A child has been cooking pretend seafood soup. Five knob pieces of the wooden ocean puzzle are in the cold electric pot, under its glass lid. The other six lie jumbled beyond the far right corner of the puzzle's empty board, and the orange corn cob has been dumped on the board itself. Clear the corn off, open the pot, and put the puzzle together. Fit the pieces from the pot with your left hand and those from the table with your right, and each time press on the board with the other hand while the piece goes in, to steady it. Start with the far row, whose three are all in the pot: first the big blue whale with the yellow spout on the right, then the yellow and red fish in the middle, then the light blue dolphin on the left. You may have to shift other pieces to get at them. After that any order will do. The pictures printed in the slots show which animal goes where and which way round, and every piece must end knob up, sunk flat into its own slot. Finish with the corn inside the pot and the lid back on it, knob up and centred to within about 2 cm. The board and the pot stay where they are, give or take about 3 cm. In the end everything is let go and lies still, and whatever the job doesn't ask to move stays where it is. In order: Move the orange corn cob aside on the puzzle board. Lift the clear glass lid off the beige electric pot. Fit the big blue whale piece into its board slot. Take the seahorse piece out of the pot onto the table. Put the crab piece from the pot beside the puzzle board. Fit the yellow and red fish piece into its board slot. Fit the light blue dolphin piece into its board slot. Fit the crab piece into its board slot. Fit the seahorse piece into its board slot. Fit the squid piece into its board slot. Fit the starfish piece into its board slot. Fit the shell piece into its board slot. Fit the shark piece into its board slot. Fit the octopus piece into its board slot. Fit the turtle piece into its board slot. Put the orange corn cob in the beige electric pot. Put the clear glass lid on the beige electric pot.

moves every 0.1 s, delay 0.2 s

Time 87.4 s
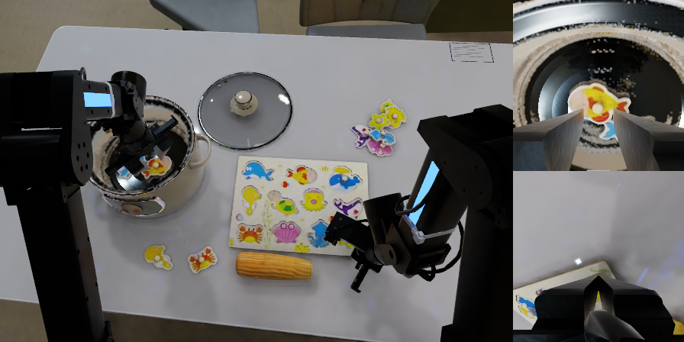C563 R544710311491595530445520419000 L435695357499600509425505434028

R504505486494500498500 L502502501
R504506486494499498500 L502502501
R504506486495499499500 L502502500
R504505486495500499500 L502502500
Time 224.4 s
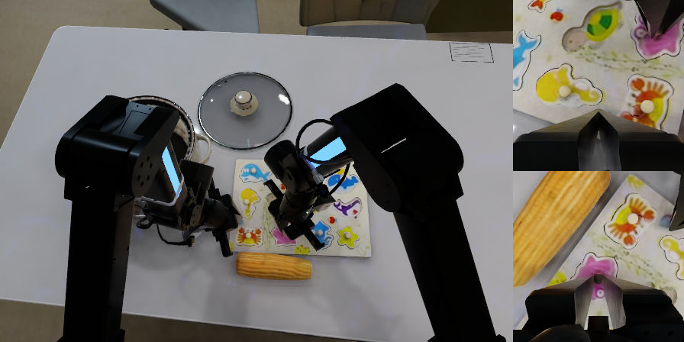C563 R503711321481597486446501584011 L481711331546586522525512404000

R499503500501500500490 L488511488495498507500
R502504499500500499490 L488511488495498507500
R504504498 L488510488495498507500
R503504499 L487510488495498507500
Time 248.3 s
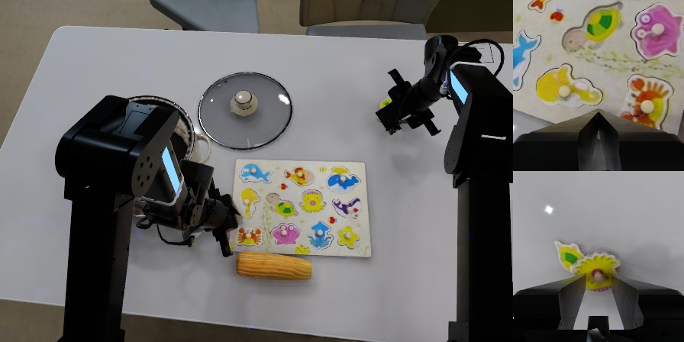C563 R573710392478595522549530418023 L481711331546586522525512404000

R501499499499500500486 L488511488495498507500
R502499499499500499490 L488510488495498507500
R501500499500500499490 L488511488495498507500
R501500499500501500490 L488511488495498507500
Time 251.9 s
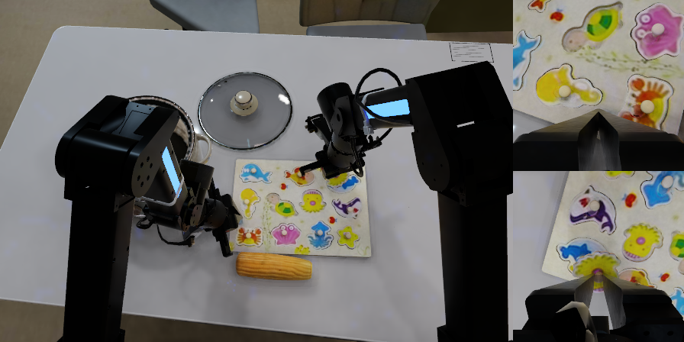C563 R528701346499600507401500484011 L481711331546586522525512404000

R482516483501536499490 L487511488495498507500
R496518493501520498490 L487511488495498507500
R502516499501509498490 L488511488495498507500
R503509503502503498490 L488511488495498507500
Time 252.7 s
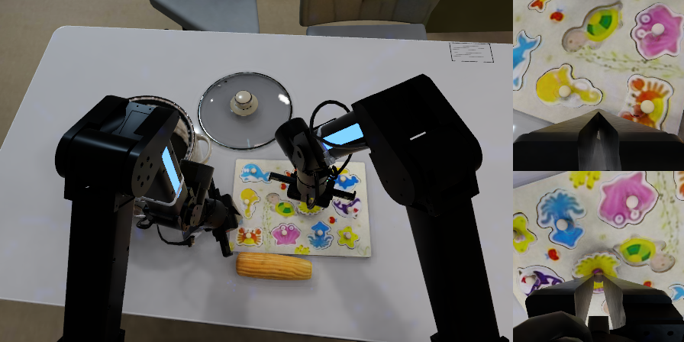C563 R518707337504600505406502533011 L481711331546586522525512404000

R504502503 L488511488495498507500
R503502502 L487511488495498507500
R502501501 L487511488495498507500
L488511488495498507500
L488511488495498507500
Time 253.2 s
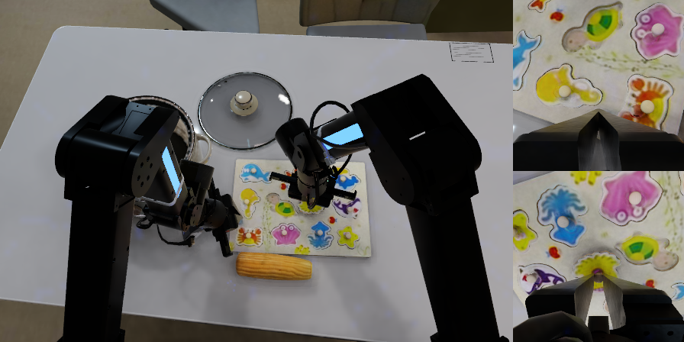C563 R519708338505600507406503533011 L481711331546586522525512404000

L488510488495498507500
R501502503501500498490 L488511488495498507500
R501504506503501496490 L488511488495498507500
R500504506503501496490 L488510488495498507500
R499503504 L487511488495498507500
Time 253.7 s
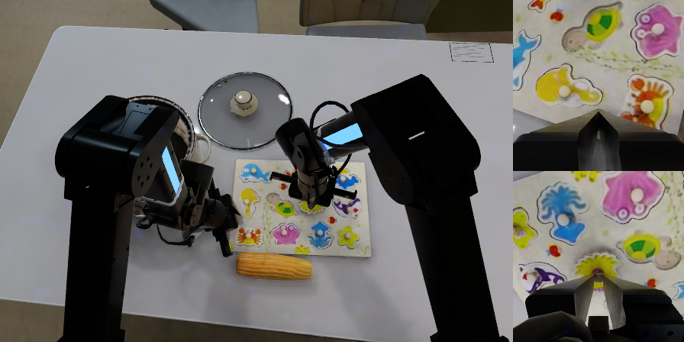C563 R520708338507599507406504533011 L481711331546586522525512404000

R500503503 L487511488495498507500
R500503503 L488510488495498507500
R500503503 L488511488495498507500
R501503500499500500490 L488511488495498507500
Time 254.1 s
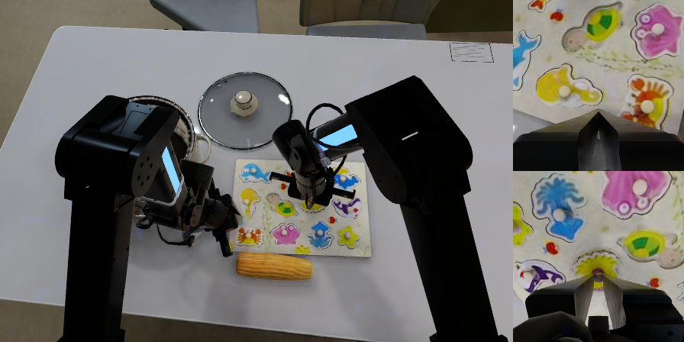C563 R520710340509599509406506534011 L481711331546586522525512404000

R502504498 L488511488495498507500
R501503497 L488511488495498507500
R501502498 L488510488495498507500
R501502498 L487511488495498507500
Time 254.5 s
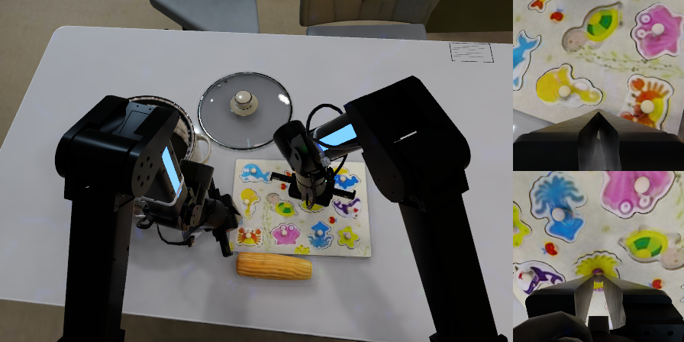C563 R520711340509599509406506534011 L481711331546586522525512404000

R501502498 L487511488495498507500
R501502498 L488511488495498507500
R501502498 L488511488495498507500
R501502498 L488511488495498507500
R501501498 L488511488495498507500
R501502498 L488510488495498507500
R502502499 L488511488495498507500
R504502501500501500490 L488511488495498507500
R504502502 L487510488495498507500
R505502504 L487510488495498507500
R505502504 L488511488495498507500
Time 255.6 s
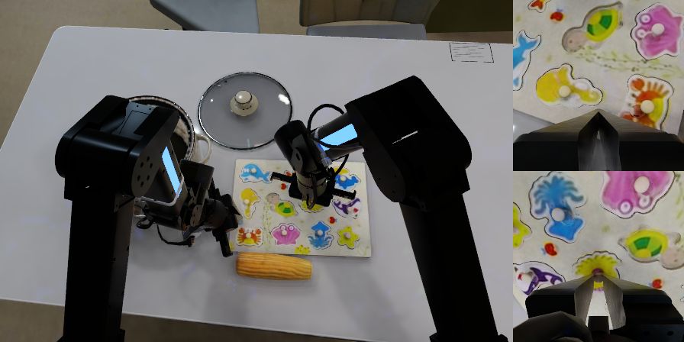C563 R520711340508599509406505535011 L481711331546586522525512404000

R506502505 L488511488495498507500
R506502505502501498490 L488511488495498507500
R506502506502501498490 L488511488495498507500
R504503503 L488511488495498507500
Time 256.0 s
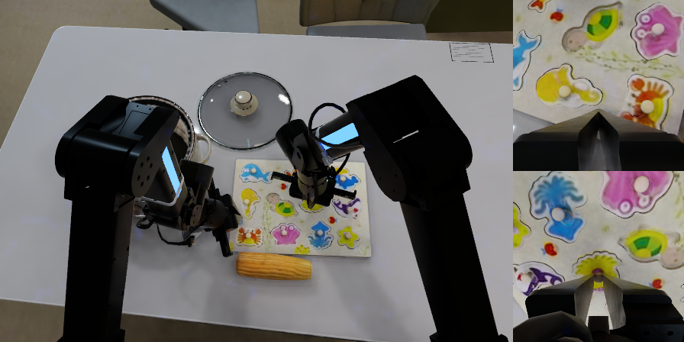C563 R520711340508599508406505535011 L481711331546586522525512404000

R503504500501500498490 L488511488495498507500
R502504498 L487511488495498507500
R502504497500500498490 L487511488495498507500
R502504498 L488510488495498507500
R502504498 L488510488495498507500
R502504498 L488511488495498507500
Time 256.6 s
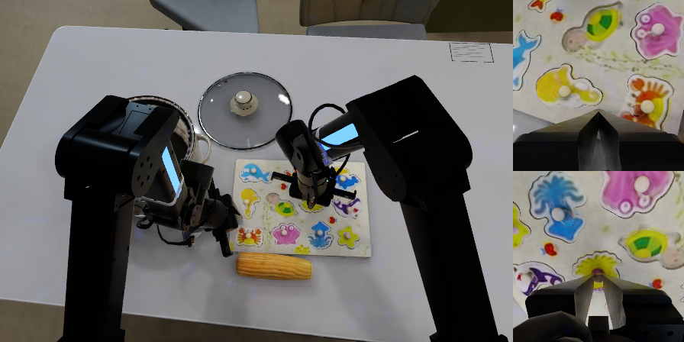C563 R520711340508599508406504535011 L481711331546586522525512404000

R502504498 L488511488495498507500
R502504498 L488511488495498507500
R502504498 L488511488495498507500
R502504497 L488511488495498507500
R502504497 L487511488495498507500
R507504499499498498490 L487510488495498507500
R511504501499495499490 L488511488495498507500
R506503504501495500490 L488511488495498507500
R499502507502497500490 L488510488495498507500
R496503503501504500490 L488511488495498507500
R494503499500510501490 L488511488495498507500
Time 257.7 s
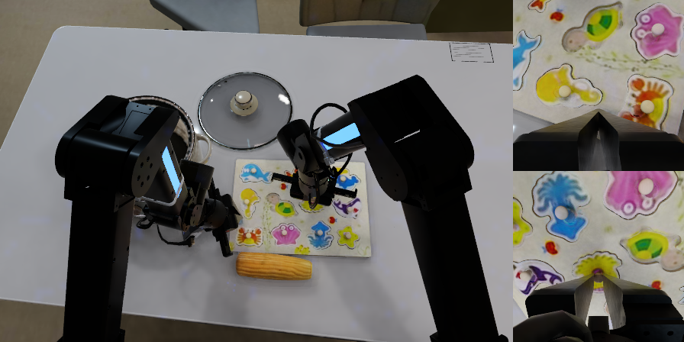C563 R520711340506599508405504530011 L481711331546586522525512404000

R499505492498509500490 L487510488495498507500
R503507487497505499490 L487511488495498507500
R507507488496496498490 L488511488495498507500
R512507489496490497490 L488510488495498507500
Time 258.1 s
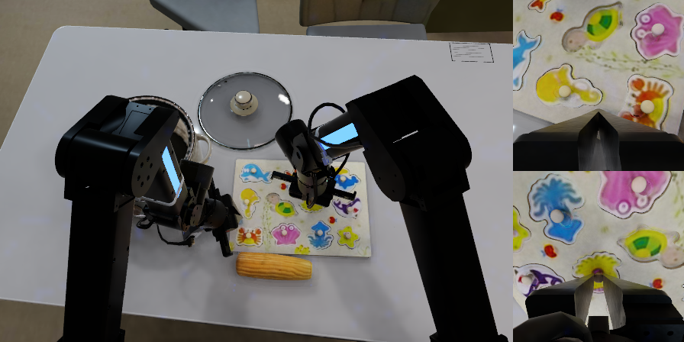C563 R520711340508599508407504537011 L481711331546586522525512404000

R511506494497494498490 L488511488495498507500
R509505498498500498490 L488511488495498507500
R509505500499503498490 L488511488495498507500
R509504503500505498490 L488511488495498507500
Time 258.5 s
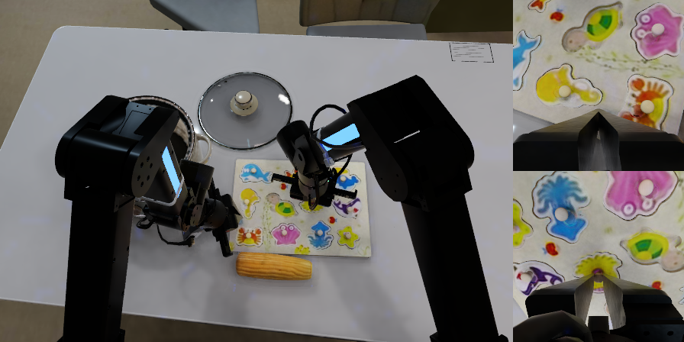C563 R520711340507599508405504531011 L481711331546586522525512404000

R509504502500504497490 L487511488495498507500
R506505499500502497490 L487511488495498507500
R504505498 L488511488495498507500
R502505497500501498490 L488511488495498507500
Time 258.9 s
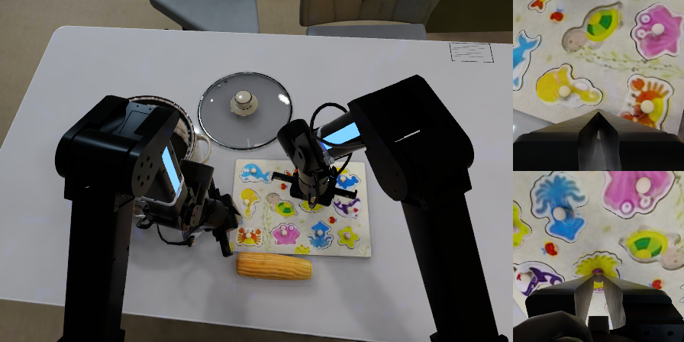C563 R520711340506599508406504533011 L481711331546586522525512404000

R503505497 L488510488495498507500
R504505498 L488511488495498507500
R504505498 L488511488495498507500
R504505498 L487511488495498507500
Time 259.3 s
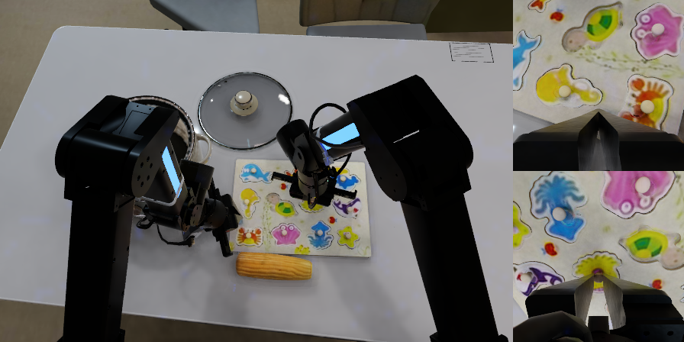C563 R520711340507599508406504534011 L481711331546586522525512404000

R503505498 L487511488495498507500
R504505498 L488510488495498507500
R504505498 L488510488495498507500
R503505497 L488511488495498507500
R502502499500500499514 L488511488495498507500
R501500501500500500507 L488511488495498507500
R500500500500500500510 L488511488495498507500
R498499501500500501505 L487511488495498507500
R498494501500500502508 L487511488495498507500
R497488501500500502505 L488511488495498507500
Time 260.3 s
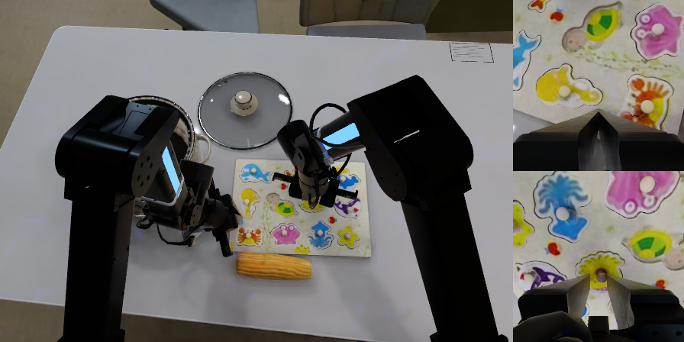C563 R521711340509599508406506534020 L481711331546586522525512404000

R496482501500500502505 L488511488495498507500
R497479500 L488511488495498507500
R500482501 L488511488495498507500
R503484504500498500500 L487511488495498507500
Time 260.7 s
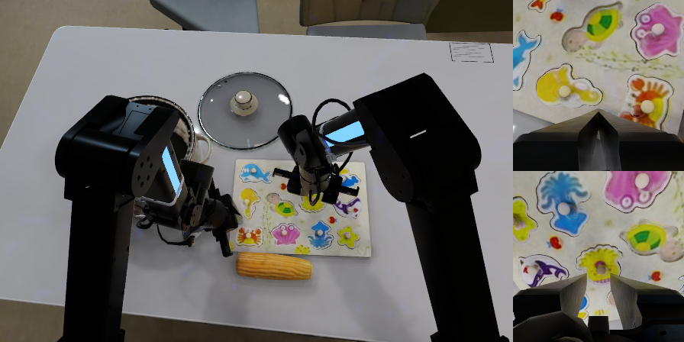C563 R521706341507599509406504534028 L481711331546586522525512404000

R516487520502496500500 L487511488495498507500
R527487536504495499500 L488511488495498507500
R537491548506493498500 L488511488495498507500
R541495550506491497500 L488511488495498507500
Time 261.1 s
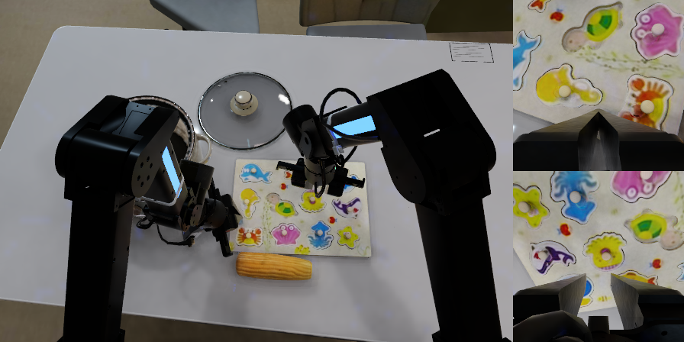C563 R527702347508599510405504532029 L481711331546586522525512404000

R541498550506490497500 L488511488495498507500
R541497552506490497500 L488511488495498507500
R540497553506490497500 L487510488495498507500
R540497551506490497500 L487511488495498507500
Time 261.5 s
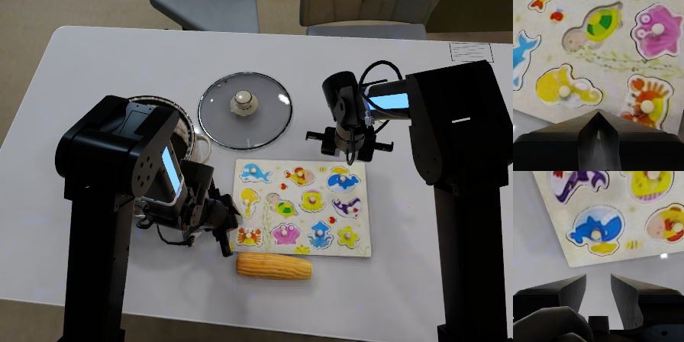C563 R544701367510598519403505524029 L481711331546586522525512404000

R539498549505490497500 L488511488495498507500
R538498550505490497500 L488511488495498507500
R535500546505491498500 L488511488495498507500
R532502542504491498500 L488510488495498507500
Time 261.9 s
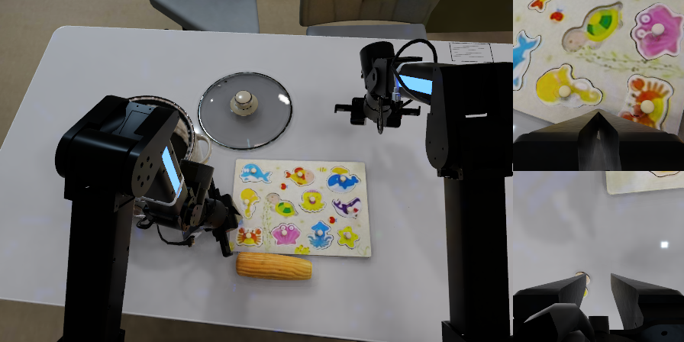C563 R561701387512595528402508515029 L481711331546586522525512404000

R520511528502493499500 L488511488495498507500
R508518514500495500500 L488511488495498507500
R497519505500497501500 L487510488495498507500
R495513503 L487511488495498507500
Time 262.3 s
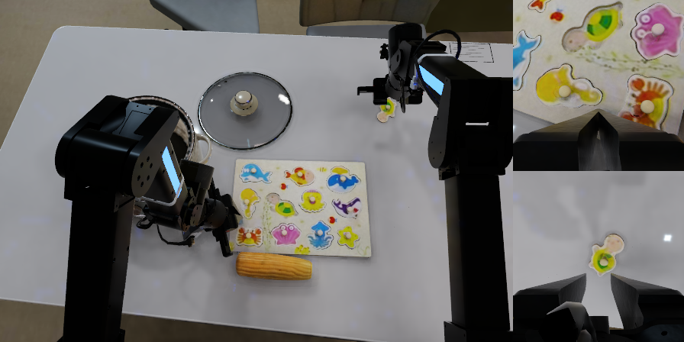C563 R572705399514594532401511510029 L481711331546586522525512404000

R496504505 L488511488495498507500
R496500504 L488510488495498507500
R496499504 L488511488495498507500
R496499503 L488511488495498507500
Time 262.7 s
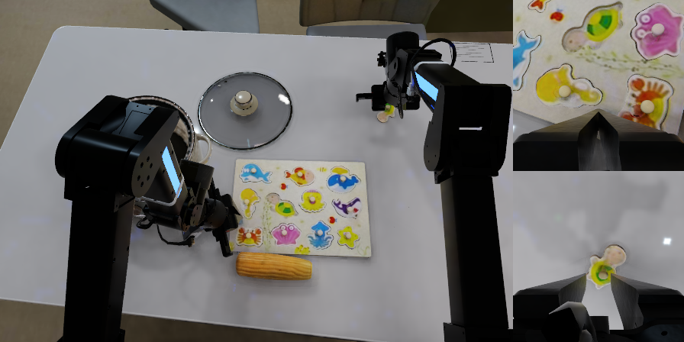C563 R572709399514594532401511509029 L481711331546586522525512404000

R496499503 L488510488495498507500
R496499503 L488511488495498507500
R497499502 L487511488495498507500
R497499502 L487511488495498507500
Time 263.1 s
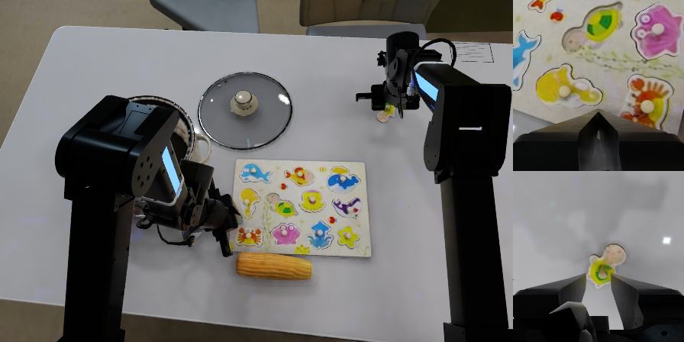C563 R571709399513594533401511509029 L481711331546586522525512404000

R498499502 L488511488495498507500
R499499501 L488511488495498507500
L488510488495498507500
L488510488495498507500
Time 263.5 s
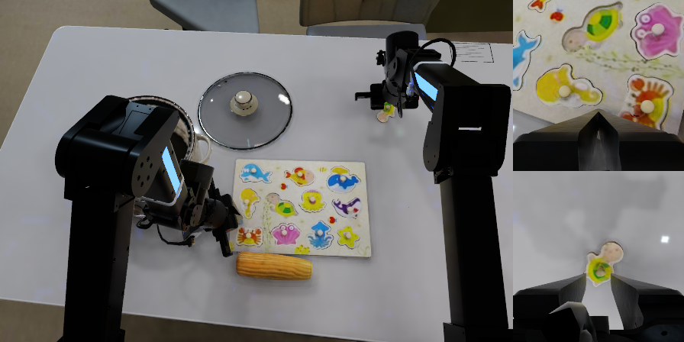C563 R571709400512593533401510508029 L481711331546586522525512404000

L488511488495498507500
R500503500 L487511488495498507500
R500506500 L487511488495498507500
R500506500 L488511488495498507500
R500506501 L488511488495498507500
R500505502 L488511488495498507500
R500505502 L488511488495498507500
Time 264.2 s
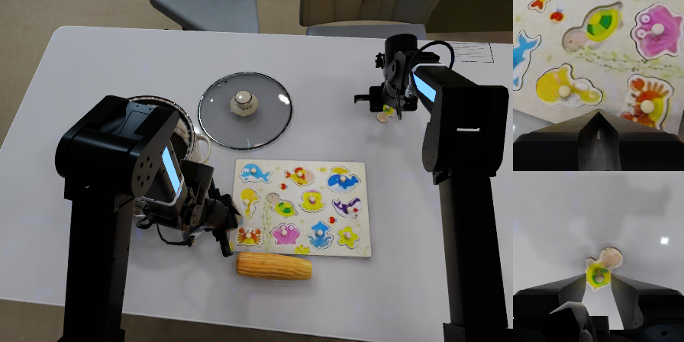C563 R571711399512594533401510508029 L481711331546586522525512404000

R500505502 L487511488495498507500
R500508501 L487511488495498507500
R500510499 L488511488495498507500
R500500500 L488510488495498507500
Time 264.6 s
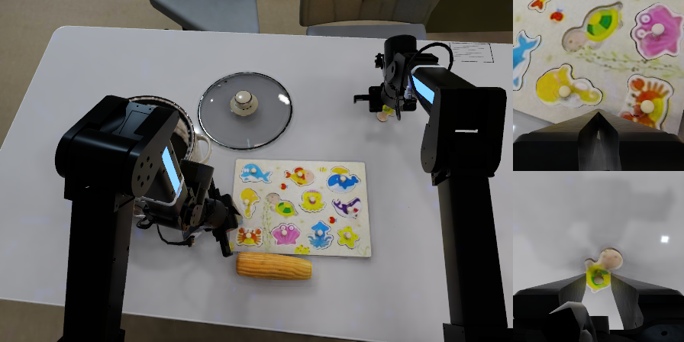C563 R571711400512593534401510508029 L481711331546586522525512404000

R500500500500500500500 L488510488495498507500
R500501499 L488511488495498507500
L488511488495498507500
R500500499500500500485 L488511488495498507500
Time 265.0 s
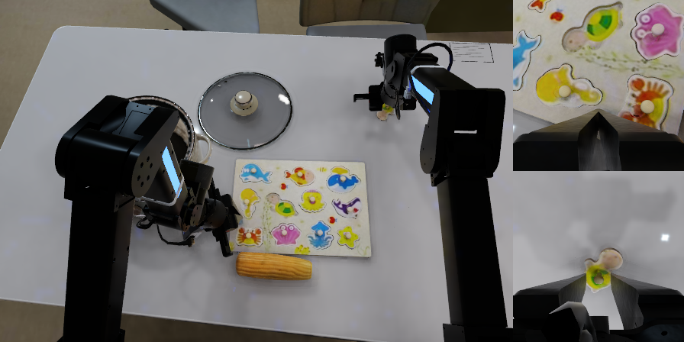C563 R571711401512593535401510508029 L481711331546586522525512404000

R500500499500500500484 L487510488495498507500
R501500498499500500478 L487510488495498507500
R502499499499500500485 L488511488495498507500
R501499499499500500491 L488511488495498507500
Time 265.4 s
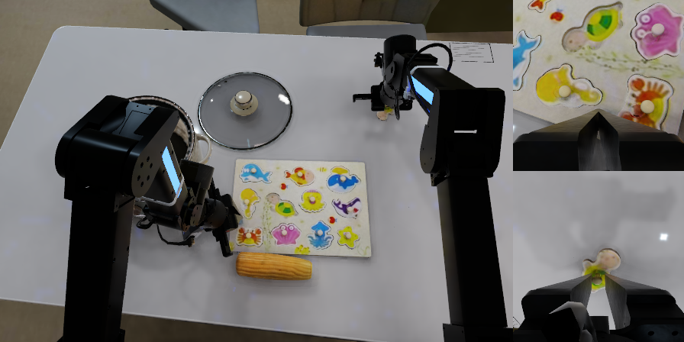C563 R570712401512593535401509508013 L481711331546586522525512404000

R501500500500500500491 L488511488495498507500
R501500501501500500491 L488511488495498507500
R501496501 L488511488495498507500
R501491500 L488510488495498507500
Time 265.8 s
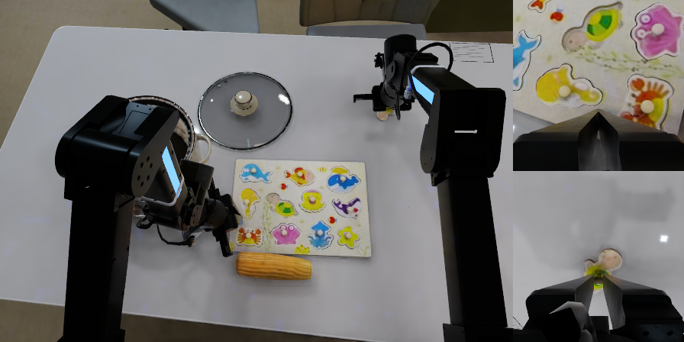C563 R570711401512593535401510508010 L481711331546586522525512404000

R500483500 L487510488495498507500
R500476501 L487511488495498507500
R499472501 L488511488495498507500
R499472500 L488511488495498507500
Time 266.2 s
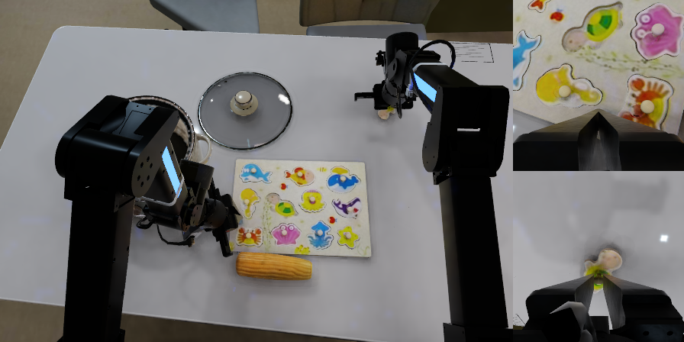C563 R571707400512593535401510508010 L481711331546586522525512404000

R498482499 L488511488495498507500
R498493499 L488510488495498507500
R498499498 L488511488495498507500
R498500499 L487511488495498507500
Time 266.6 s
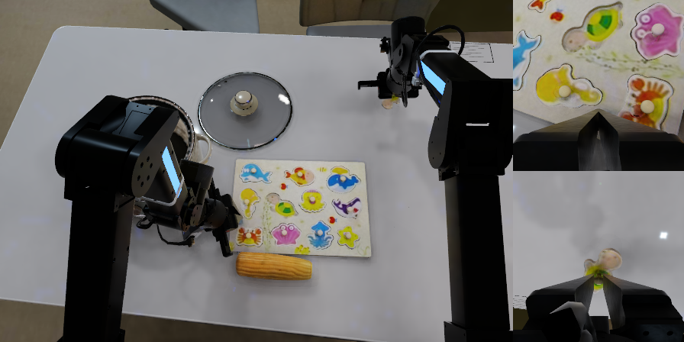C563 R571700401512593535401510508010 L481711331546586522525512404000

R498499500 L487510488495498507500
R498498501 L488511488495498507500
R498498501 L488511488495498507500
R499498501 L488510488495498507500
R500498501 L488511488495498507500
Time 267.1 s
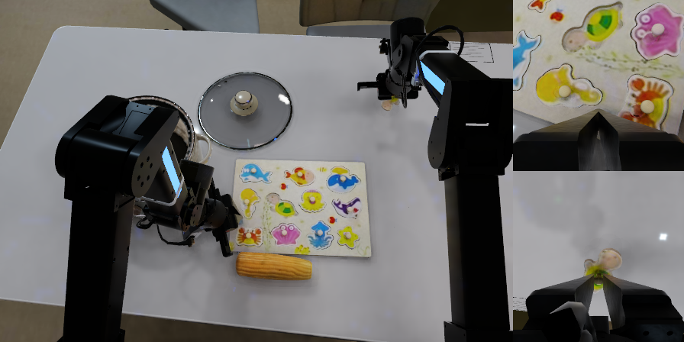C563 R571700400512593535401510508010 L481711331546586522525512404000

L488511488495498507500
L488510488495498507500
L487511488495498507500
R501496495499505500491 L487511488495498507500
R501494489498509500491 L488511488495498507500
R503498468495523500491 L488511488495498507500
R506504449493536500491 L488511488495498507500
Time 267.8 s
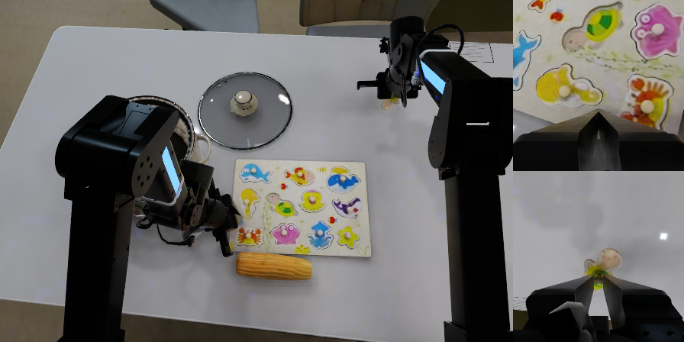C563 R571698399513593534401509512010 L481711331546586522525512404000

R508509438494546498491 L488511488495498507500
R510510435496550496491 L488511488495498507500
R510510434499552493491 L487511488495498507500
R511509433500552490491 L488510488495498507500
